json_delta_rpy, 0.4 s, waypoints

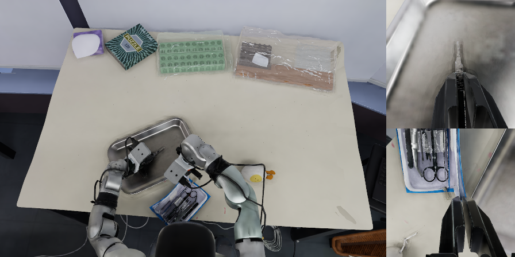R 298 29 83, -20 13 -97, 63 78 -3, 2. L 378 158 14, 54 -57 -62, -75 -65 -6, 8. Camera 20 -10 1072, 41 2 -91, 5 -100 0

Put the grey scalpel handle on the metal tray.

{"right": {"position": {"x": 0.3, "y": 0.8, "z": 0.1}, "grip": 0.00}, "left": {"position": {"x": -2.0, "y": -2.2, "z": -4.5}, "rotation": {"roll": 0.0, "pitch": 0.3, "yaw": 0.0}, "grip": 0.28}}
